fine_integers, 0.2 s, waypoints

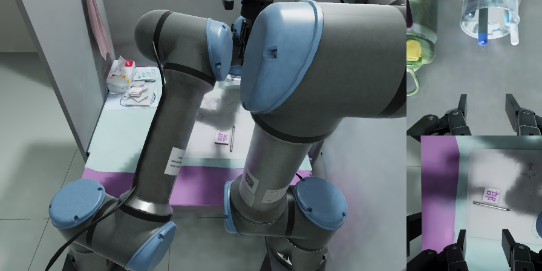R 395 -126 337, -12 14 -98, 99 4 -12, 42. L 809 -212 235, 88 -22 -43, 23 97 -2, 45. Camera -335 6 756, 71 -2 -70, -1 -100 1
39539,-12627,33725,-20558,-21238,-204,4239,80930,-21184,23531,2258,20047,-1647,4525

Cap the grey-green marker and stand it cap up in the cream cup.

39535,-12626,33720,-20557,-21242,-195,4205,80617,-21196,24178,2258,20197,-1676,4517
